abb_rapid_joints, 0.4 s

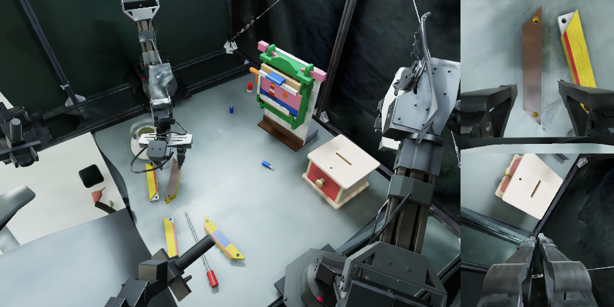R joints -55 -38 12 1 88 90, 184 -325 358, 37 27 -89, 72 52 46, 0. L joints -18 14 18 -7 44 20, -149 63 56, -16 -21 -97, -82 57 1, 47. Camera -311 -529 794, 35 55 -76, 84 -55 -1
T_ROB_R: MoveAbsJ [-55.4,-38.4,11.8,0.8,88.3,90.1], vmax, fine, tool0;
T_ROB_R: g_MoveTo 0.0;
T_ROB_L: MoveAbsJ [-17.8,13.5,18.3,-6.6,43.7,19.9], vmax, fine, tool0;
T_ROB_L: g_MoveTo 47.5;

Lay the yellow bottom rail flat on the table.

T_ROB_R: MoveAbsJ [-55.7,-38.3,11.9,0.8,88.2,90.0], vmax, fine, tool0;
T_ROB_L: MoveAbsJ [-17.3,13.2,19.0,-6.3,42.7,18.7], vmax, fine, tool0;
T_ROB_L: g_MoveTo 48.2;
